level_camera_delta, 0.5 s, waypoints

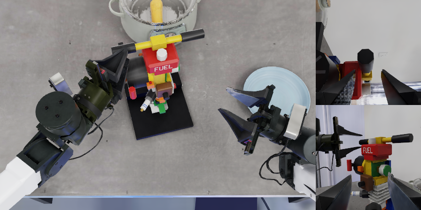R 145 603 279, -88 -25 41, 41 5 91, 46. L -67 538 343, 51 -2 86, 0 -100 -2, 35. Camera 878, 0 91 41, 100 0 0

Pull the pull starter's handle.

R437499509489536516485 L451495470547530554540
